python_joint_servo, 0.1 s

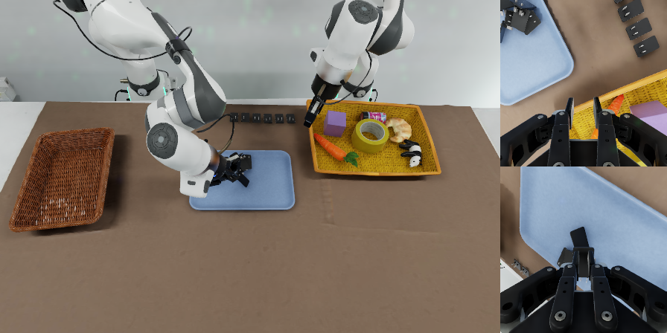R joints -1 23 28 -104 20 116 -11, 497 -71 77, -34 38 -86, 36 -79 -50, 15. L joints -10 -28 -27 -146 -26 124 101, 348 163 152, 2 -17 -98, -89 45 -10, 28. Camera 1033 -45 868, -58 3 -81, 2 100 2
right.servo_j([-0.025, 0.403, 0.487, -1.814, 0.344, 2.020, -0.188])
right.gripper.move(0.015)
left.servo_j([-0.178, -0.496, -0.480, -2.542, -0.448, 2.173, 1.770])
left.gripper.move(0.028)

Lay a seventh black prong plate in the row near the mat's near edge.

right.servo_j([-0.046, 0.287, 0.464, -1.932, 0.410, 2.019, -0.022])
right.gripper.move(0.000)
left.servo_j([-0.178, -0.496, -0.480, -2.539, -0.448, 2.171, 1.769])
left.gripper.move(0.027)
